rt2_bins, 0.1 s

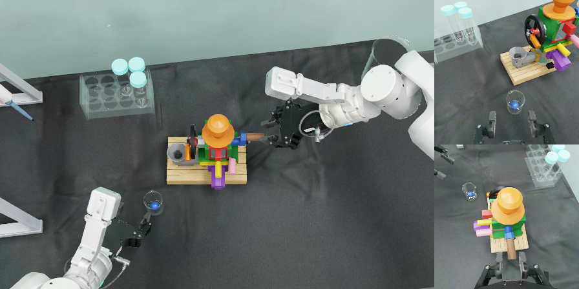R 543 -78 184, 19 67 -72, 98 -20 7, 24. L 431 195 105, 74 -37 -55, -46 -89 -1, 48. Camera 86 69 1083, 44 -5 -90, -11 -99 0

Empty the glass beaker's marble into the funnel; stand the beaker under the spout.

0 125 122 129 126 128 117 167 131 126 119 127 122 126 79
